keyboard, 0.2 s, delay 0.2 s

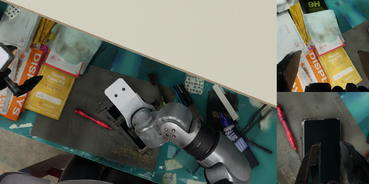R -24 826 99, -29 88 37, 75 -3 66, 25. L -238 748 176, 55 67 49, 67 -1 -74, 80. Camera 891, 0 99 15, 100 0 0

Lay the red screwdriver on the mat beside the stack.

R> d24 r8 w7 i2 e5 j2
